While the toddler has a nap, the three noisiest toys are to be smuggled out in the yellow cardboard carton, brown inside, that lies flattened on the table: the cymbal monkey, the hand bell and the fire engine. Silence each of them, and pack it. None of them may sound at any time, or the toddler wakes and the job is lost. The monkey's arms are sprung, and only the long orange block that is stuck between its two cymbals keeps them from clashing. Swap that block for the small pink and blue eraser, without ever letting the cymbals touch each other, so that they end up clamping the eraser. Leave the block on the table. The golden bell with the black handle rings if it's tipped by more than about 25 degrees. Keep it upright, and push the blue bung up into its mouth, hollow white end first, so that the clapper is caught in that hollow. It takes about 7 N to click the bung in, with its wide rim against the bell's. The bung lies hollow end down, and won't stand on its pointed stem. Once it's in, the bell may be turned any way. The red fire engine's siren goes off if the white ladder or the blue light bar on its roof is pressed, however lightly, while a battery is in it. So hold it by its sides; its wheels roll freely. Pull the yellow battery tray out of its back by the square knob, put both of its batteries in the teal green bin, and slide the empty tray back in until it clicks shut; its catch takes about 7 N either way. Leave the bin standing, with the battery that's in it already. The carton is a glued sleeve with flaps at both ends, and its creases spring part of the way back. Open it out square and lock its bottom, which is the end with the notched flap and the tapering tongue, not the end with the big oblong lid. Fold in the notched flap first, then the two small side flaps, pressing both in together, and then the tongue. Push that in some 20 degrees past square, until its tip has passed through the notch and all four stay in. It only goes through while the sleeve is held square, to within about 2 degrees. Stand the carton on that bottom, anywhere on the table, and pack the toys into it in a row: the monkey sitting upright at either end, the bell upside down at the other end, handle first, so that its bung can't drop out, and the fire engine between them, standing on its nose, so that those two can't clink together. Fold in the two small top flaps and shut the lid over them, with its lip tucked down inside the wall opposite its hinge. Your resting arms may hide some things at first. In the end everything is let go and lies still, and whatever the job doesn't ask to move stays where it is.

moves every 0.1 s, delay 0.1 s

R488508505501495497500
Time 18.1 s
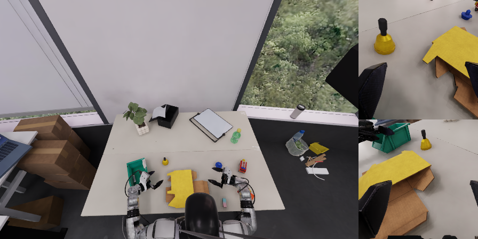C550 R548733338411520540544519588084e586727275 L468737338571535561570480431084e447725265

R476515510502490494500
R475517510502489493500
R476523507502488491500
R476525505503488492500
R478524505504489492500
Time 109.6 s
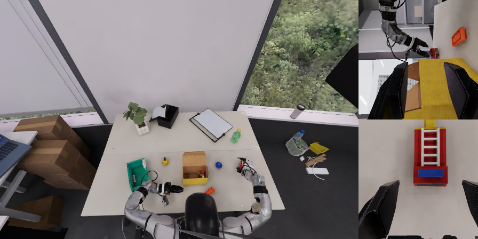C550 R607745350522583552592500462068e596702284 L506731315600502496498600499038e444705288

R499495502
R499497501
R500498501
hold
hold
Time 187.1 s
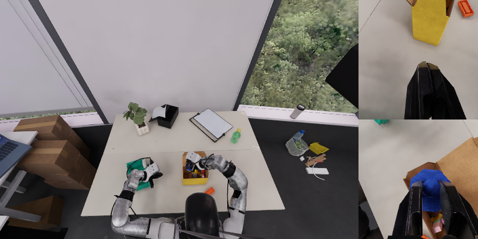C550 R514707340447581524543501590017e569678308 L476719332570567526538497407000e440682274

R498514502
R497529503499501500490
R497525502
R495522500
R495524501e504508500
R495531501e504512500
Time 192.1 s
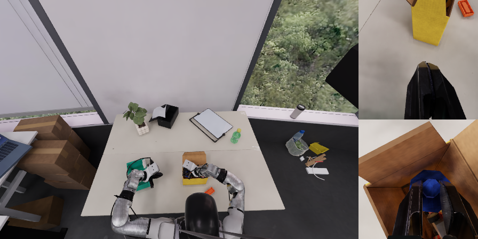C550 R511739342448581525544501590017e570696309 L476719332570567526538497407000e440682274

R501501500500500499514
R501501500500500499510
hold
hold
hold
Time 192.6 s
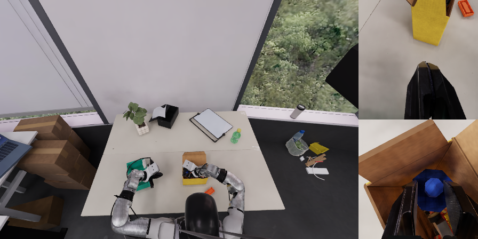C550 R511739342448582524544501590027e570695309 L476719332570567526538497407000e440683274

hold
R501488500
R502475500
R501466499 L511504503
R497458502501501505500 L522509507
R498458501501501505500 L530512510501501500500
R499460501501500504500 L529515510
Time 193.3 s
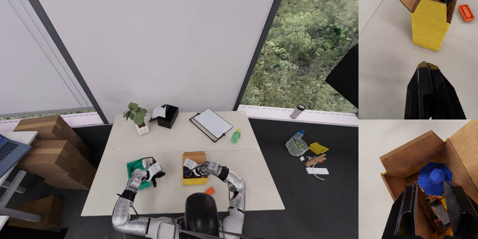C550 R514731341452585522544501590027e571690309 L481719334571565527537498407000e439687276

R512468505502499506491 L524516507
R524476509503499508491 L521514506498500502500
R532480513506499509495 L519512505
R517483508505497508500 L513508504
R518483507506496507491 L514507504
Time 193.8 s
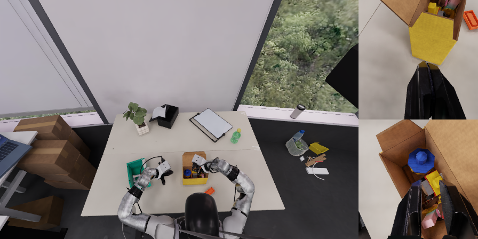C550 R525723342448582522545504589019e579685305 L491724338571565527537497407000e441696284

R524483507506496507491 L517507505499500502500
R533483509507497507500 L521507506
R519485506506496506500 L514507503
R520487504506495506500 L507505501
R526490502506494507500 L503502499
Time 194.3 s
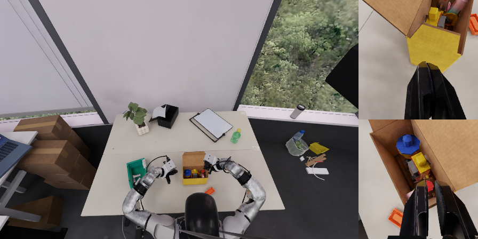C550 R538720343442578523543505590009e588684297 L497727340570567526538496408000e443699289

R532491503507494508500 L504500499
R521490503508494507500 L504499499
R511497503508494506491 L504499499
R504504502507495505491 L503499499
R502506502506495505500 L501500500
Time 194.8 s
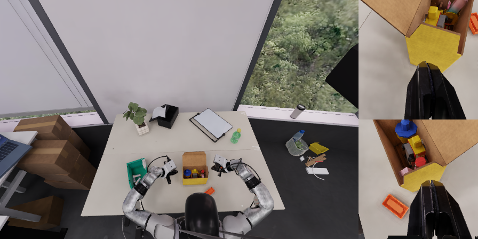C550 R549721341435573522538506592000e594686289 L498727340569567526538497407000e443699289

R501503503506496504500
R501500504506496503500
R501499504506497503500
R502498504506498503500
R501499503506498503500
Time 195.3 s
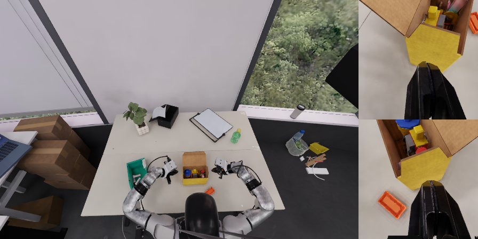C550 R550727341432570520534506594000e595689288 L498727340569567526537497407000e443699289

R501498504506498503500
R501497504505498503500
R501494505505498502500
R499493504505498502500
R499492504505499501500
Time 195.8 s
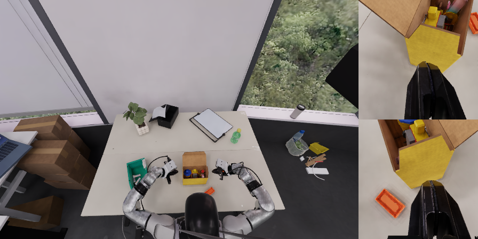C550 R551729340430569520532505595000e596690287 L498727340569567526537497407000e443699289

R498492504504499501500
R498492504504499501500
R498491504504499502500
R498492504504499502500
R499494503503500501500
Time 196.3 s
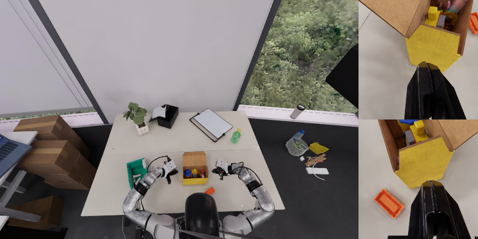C550 R550729340429568521531504595000e596690287 L498727340569567526537497407000e443699289

R501496502
R500498501
hold
hold
hold
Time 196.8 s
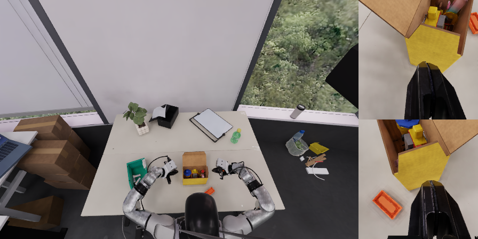C550 R551727341429567522531502595000e596690287 L498727340569567526537497407000e444700290

R493498500 L507497501
R487495499500499500500 L515494501
R483494498500498501500 L518494501
R482495498 L518497498
R483497498 L516499498
R484498498 L515500498
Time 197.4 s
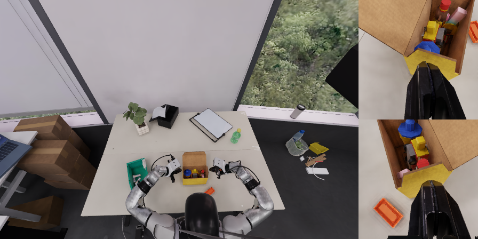C550 R545725342429567522530501595000e595690289 L504724341569567527538499407000e446700294

R486501497 L513502498
R487502497 L512503497
R488504497 L511505497
R488505498 L511506498
R489507498 L510507498
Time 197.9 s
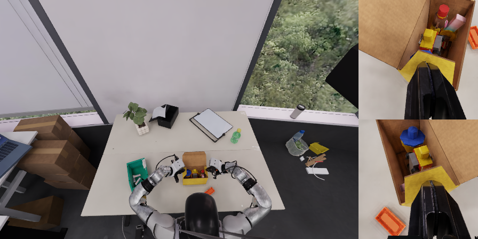C550 R540726342429567522531501595000e593690291 L509725341569567527538499408000e449702297

R491509497 L509508498
R494507497 L504508498
R496504497 L501507499
R501497496 L493503500
R505491495 L485498502
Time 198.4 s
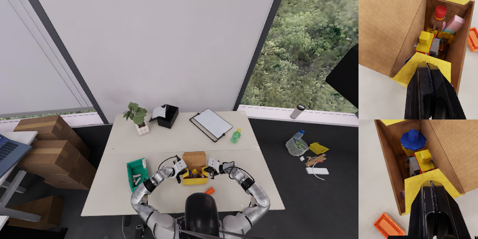C550 R538727342429567523531500595000e593691292 L512727341569567526537498407000e450703298

R510486492496492499528 L479494506
R512484491494486499528 L478491510
R517486492494483497540 L478492518
R519492490493482497531 L479494524
R520493488492481497540 L481498529
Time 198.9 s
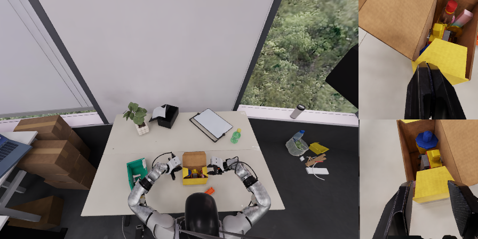C550 R542720338427568507514506599043e592688292 L503724346570567526537497407000e448700296

R520493488492481497534 L483501530
R514496493495488497519 L488503527503498496500
R508501497498495498505 L491504524506495490500
R503503498 L496503520508495485500
R501502499 L500499520510494483500
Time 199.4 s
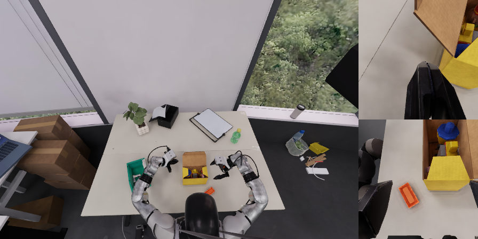C550 R548717335429570488495512599083e590687295 L498726357573562530540497408000e452702300

R501503499 L505496519511494482500
R501503499 L509496517511495481500
R501502499e499493499 L516496515508497487500
Re499492499 L520497514504498493500
L524496509
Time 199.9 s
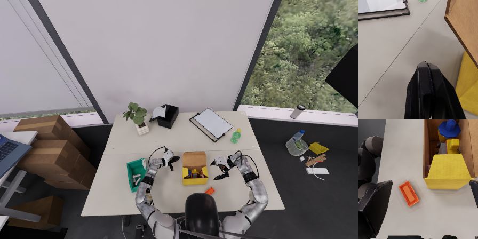C550 R548718335430570488495512599083e590687295 L502728365582540542546498411000e454710300

L526496505
L523489494500504501500
L521481485500509501500
L515476474500515500500
L512474467500519499500
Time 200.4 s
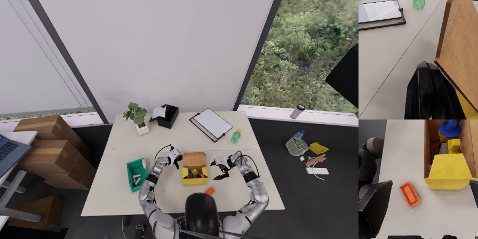C550 R548718335430570487495513599083e590686295 L510725365582540540544499410000e458710303

L510479465500521498500
L510483466500521498500
Re499493500 L510490474493514496514
Re499493500 L511495480486507496512
L511500487481502495520
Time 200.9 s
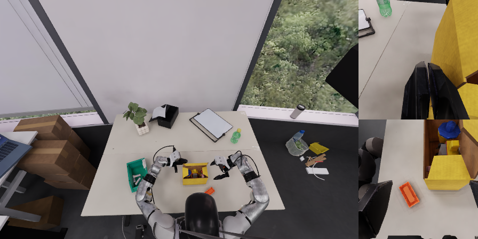C550 R548717335430570488495512599083e590684295 L513718352590540517520495402008e455706302

R500503499 L512503490480502495513e510504507
L511505494481500495515e510505507
L507505497482498497510
L505505498484496498514
L507505497483497497510
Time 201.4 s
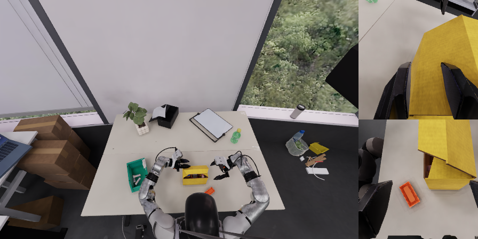C550 R548718335430570488495513599083e590684295 L517721350592539507521468408034e458707304

L508506496483498497513
L507506496483497497509
L507507495485498499511
Re498493500 L507507494486499500507
R486501499e496492503 L507508494487499501510
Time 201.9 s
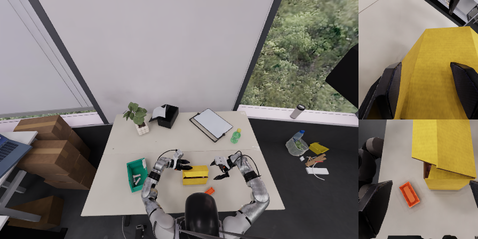C550 R548718335430570488495512599083e590683295 L519725349592540503526447419053e461708306

R471504498 L507509493487499501507
R476506496 L506506494491500500500
R474505497 L504502495495501500500
R473504498 L503499497
R477504498 L503499497
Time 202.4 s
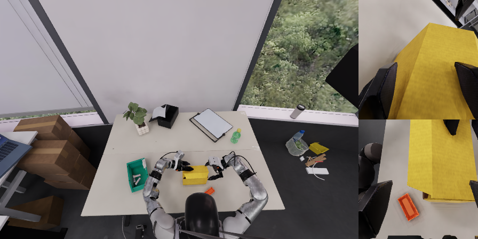C550 R538719335430570488495512599083e587681297 L520727348591542501529439426061e463708307

R480503499 L503499497
R480503500 L504498496
R480502500 L503498496
R486501500 L503498498
R489500500 L501499499
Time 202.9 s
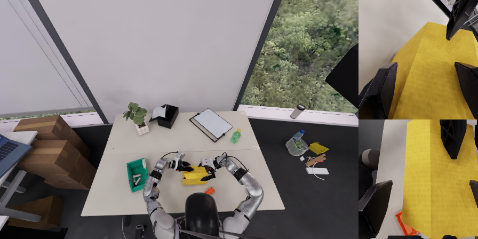C550 R530721334430570488496513599083e584682300 L520727347591542499528438427061e463707307

R490500500
R489500500
R489500500
R490500500
R490500501
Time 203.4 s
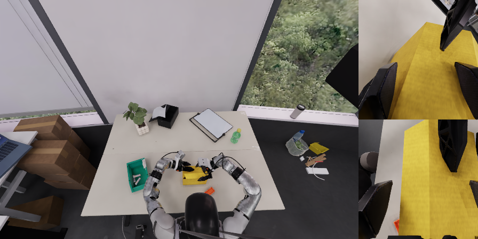C550 R526722335430570488496513599083e582682302 L521727347591542499528438427061e463707307

R492499501
R495498501
R498498502
R498498501
R498498501
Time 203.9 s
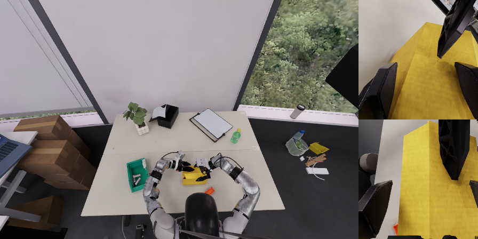C550 R524723335430570487495513599083e581682303 L521727347591542499528438427061e463707307

R498498501
R499498501
hold
hold
hold
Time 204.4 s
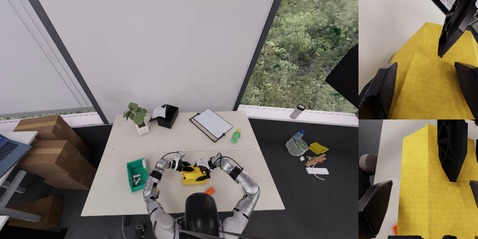C550 R523722335430570488495513599083e581682303 L521727347591542499528438427061e463707307

hold
R497502502501501500500
R494504505502501500500
R495503507
R498502508
R501501509
R501502508
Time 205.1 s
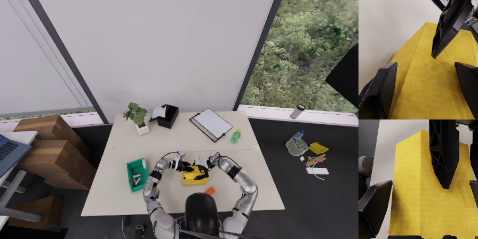C550 R521722337429570489496512599083e580683304 L521727347591542499528438427061e463707307

R501504508508501500500
R502505508515502500500
R502507508519502500500
R502506508519501500500
R501505508518501500500
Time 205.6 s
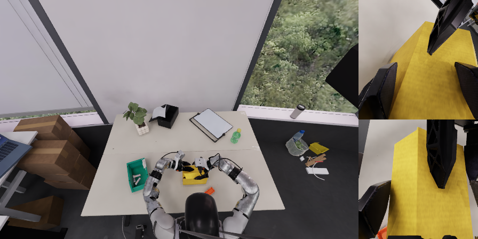C550 R521724338429570498495499600084e581683303 L521727347591541499528438427061e463707307

R501504508518501501500
R501504509515501501500
R500504509512500501500
R500502506507500500500
R501501504504501500500
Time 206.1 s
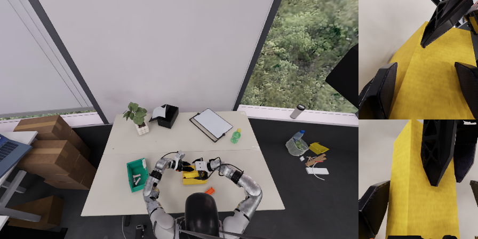C550 R521725341429569511496480598084e584685301 L520727347591541499528438427061e463707307

R501501503
R501501502
R501501502
R501500502
R501500502
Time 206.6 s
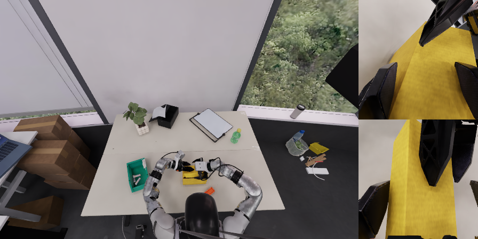C550 R521726341429569513496477597084e584685301 L520727347591541499528438427061e463707307

hold
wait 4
R501501502 L501502499504501500500
R501501503 L501503498507503500500
R501500503 L501505497509504500500
R500499503 L500506497508504501500
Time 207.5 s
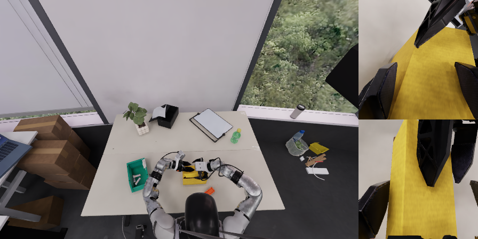C550 R521726342429569514496477597084e584685301 L521727347592540500525441423061e462708306

R500499502 L500509496509505502500
R500498503 L500511495509505503500
R499497503 L499512496508504503500
R498497501 L499510497506503502500
R500497497 L498505499504501501500
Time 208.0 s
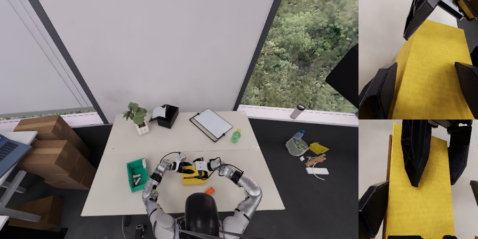C550 R522727343429569515497476597084e584685301 L522729345592540499520451415061e461710305

R501497495 L498505500
R508494493 L498507499504501502500
R513491492 L498508499506503502500
R521487490 L499509498508503502500
R524486489 L498508499506502502500
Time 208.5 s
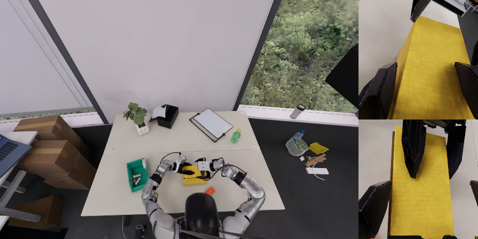C550 R526724342429569517498474597084e587684298 L522730345592540499517458411061e461711304

R521490487497497500500 L498507499505502501500
R515494488497496500500 L498505500503501501500
R513495490497497500500 L498504500
R512496492498497500500 L498504501
R511498493 L498504501
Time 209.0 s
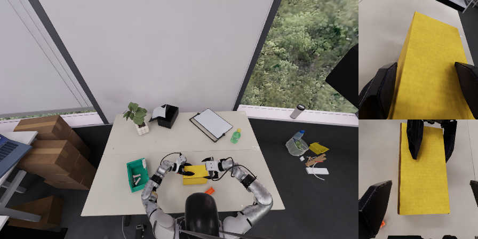C550 R535718340429568517498474597084e592681291 L522732344592540499515463408061e461712304

R508499494 L498503501
R508501494 L498503501
R508501494497499499500 L498503500
R508501495 L498503500
R507502495497499500500 L498502500
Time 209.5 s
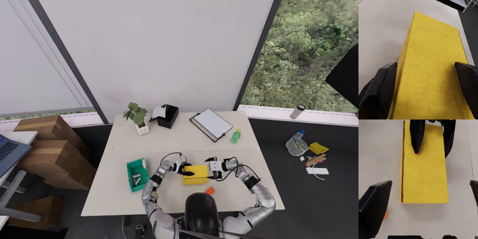C550 R539716339429568516497474596084e593681289 L522732344592540499514464408062e461712304

R505502496 L498502500
R503503495 L498502500
R501504496497499499500 L498502500
R500505496497499499500 L499502500
R500505496497499499500 L499502500
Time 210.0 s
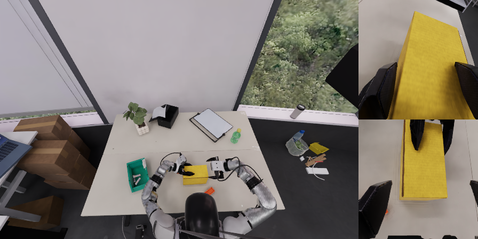C550 R541715338429568517497473596084e593681288 L522732344592540498514464408062e461712303

R500505496
R500505496 L499502500
R500504497
R499502498
R499501498
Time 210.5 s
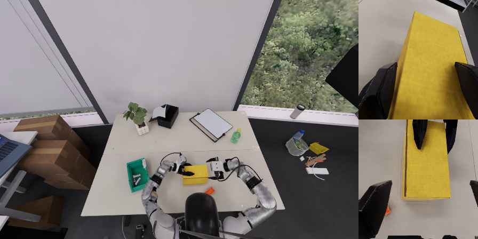C550 R541716338429569515496475597084e593681288 L522732344592540499514464408062e461712303

R500501499 L499502500
hold
hold
L499502500
L496494501499500501510
L493486501499500501510
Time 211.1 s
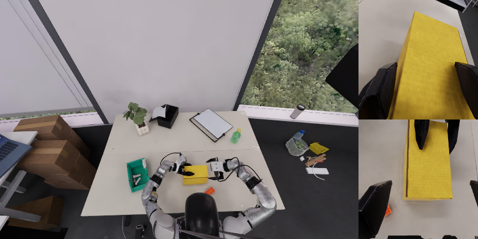C550 R541716337429569514496476597084e593681288 L522732344592540499515464408064e460712303

L487476500500500500506
L484465499502501497500
L481455498503502495500
L478451498502503494500
L476451497502503495500
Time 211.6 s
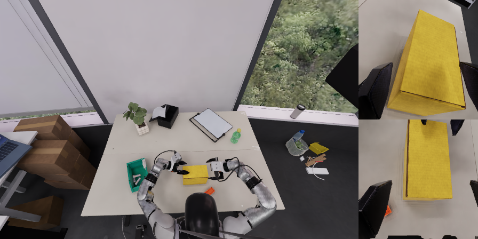C550 R541716337429569514496476597084e593681288 L512725345589545500519463409072e456706302

L475452497502502495500
L486465497502502495500
L497478498502502495500
L504485499502503495500
L505486499503502495500
